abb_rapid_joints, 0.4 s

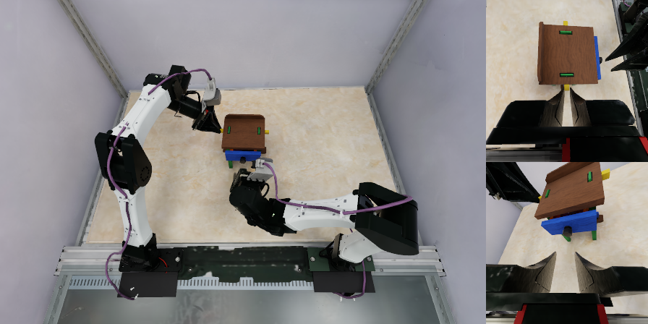R joints 72 88 39 21 59 47, 243 6 139, 95 17 -26, 6 -92 -39, 39. L joints -14 122 116 -73 57 71, 396 83 189, -10 -85 -52, -99 6 9, 10. Camera -108 -19 862, 48 3 -88, 0 -100 -3
T_ROB_R: MoveAbsJ [71.9,88.0,39.3,21.4,58.9,46.8], vmax, fine, tool0;
T_ROB_R: g_MoveTo 39.3;
T_ROB_L: MoveAbsJ [-14.0,121.7,115.9,-72.8,57.1,71.0], vmax, fine, tool0;
T_ROB_L: g_MoveTo 10.3;

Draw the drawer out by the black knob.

T_ROB_R: MoveAbsJ [70.4,86.9,39.9,23.4,62.1,47.6], vmax, fine, tool0;
T_ROB_R: g_MoveTo 39.8;
T_ROB_L: MoveAbsJ [-13.8,121.5,115.5,-72.5,56.9,71.1], vmax, fine, tool0;
T_ROB_L: g_MoveTo 0.0;
